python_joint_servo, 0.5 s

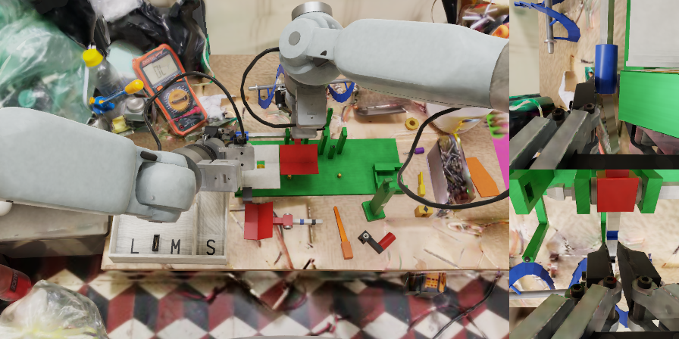R joints 15 78 -79 60 -40 25 -49, 598 -30 83, 26 0 -97, -3 100 0, 8. L joints -18 -59 107 -90 -42 20 -29, 549 95 82, 68 -28 -68, -71 -2 -70, 18. Camera 103 46 844, 44 1 -90, 1 -100 -1
right.servo_j([0.259, 1.365, -1.372, 1.039, -0.700, 0.442, -0.853])
right.gripper.move(0.008)
left.servo_j([-0.320, -1.025, 1.862, -1.571, -0.734, 0.355, -0.504])
left.gripper.move(0.018)

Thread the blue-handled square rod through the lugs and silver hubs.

right.servo_j([0.259, 1.370, -1.372, 1.033, -0.699, 0.443, -0.853])
right.gripper.move(0.023)
left.servo_j([-0.320, -1.021, 1.864, -1.570, -0.733, 0.352, -0.505])
left.gripper.move(0.033)
